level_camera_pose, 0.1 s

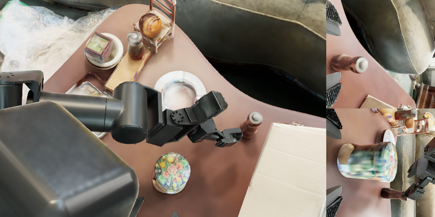R -7 1080 127, 38 34 86, 92 0 -40, 82. L 184 1015 338, 74 60 31, 39 0 -92, 67. Camera 1135, 0 94 34, 100 0 0
R498770282538534586592500460082 L546754335574560531539500408067

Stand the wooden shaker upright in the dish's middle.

L547755333574560530538500407066
